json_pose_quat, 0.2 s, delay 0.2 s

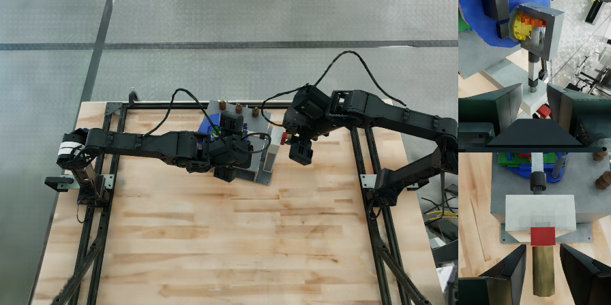R 119 -149 222, 16 46 -87, 97 -26 4, 28. L 103 -6 240, 61 -51 -61, 64 -12 75, 27. Camera -310 19 1023, 43 1 -90, 0 -100 -1
{"right": {"position": [0.119, -0.149, 0.222], "rotation": [0.135, -0.764, -0.594, -0.211], "gripper": 0.028}, "left": {"position": [0.103, -0.006, 0.240], "rotation": [0.428, 0.740, 0.504, 0.120], "gripper": 0.027}}

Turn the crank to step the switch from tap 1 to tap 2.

{"right": {"position": [0.117, -0.157, 0.231], "rotation": [0.143, -0.762, -0.592, -0.220], "gripper": 0.029}, "left": {"position": [0.099, 0.054, 0.254], "rotation": [0.420, 0.718, 0.539, 0.135]}}
